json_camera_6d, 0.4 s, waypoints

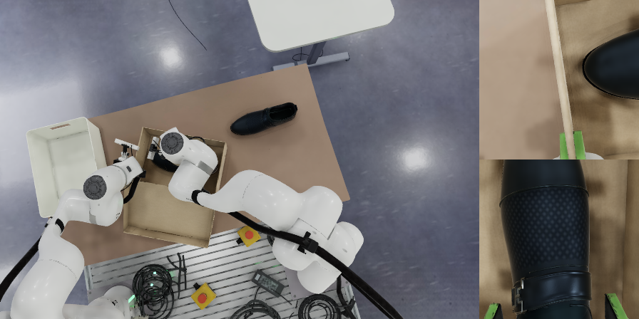R -199 5 1379, -1 16 99, 19 -97 16, 88. L -398 32 1366, 5 -15 99, 98 18 -3, 7. Camera 1445, 0 -16 -99
{"right": {"position": [-0.199, 0.005, 1.379], "rotation": [-0.981, -0.191, 0.023, 0.192, -0.969, 0.155], "gripper": 0.088}, "left": {"position": [-0.398, 0.032, 1.366], "rotation": [0.172, -0.973, -0.154, 0.984, 0.178, -0.027], "gripper": 0.007}}

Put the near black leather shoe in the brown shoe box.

{"right": {"position": [-0.188, -0.007, 1.287], "rotation": [-0.981, -0.190, 0.028, 0.192, -0.968, 0.159], "gripper": 0.088}, "left": {"position": [-0.398, 0.032, 1.366], "rotation": [0.172, -0.973, -0.154, 0.984, 0.178, -0.027], "gripper": 0.000}}
